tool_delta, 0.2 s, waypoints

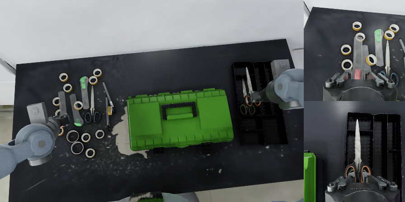R 386 926 296, 0 98 17, 100 -1 6, 18. L -338 937 237, -10 88 46, 98 0 21, 28. Camera 1014, 0 95 30, 100 0 0

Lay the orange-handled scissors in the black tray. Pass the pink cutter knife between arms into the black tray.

R483505500500498505482 L500500500500500500472
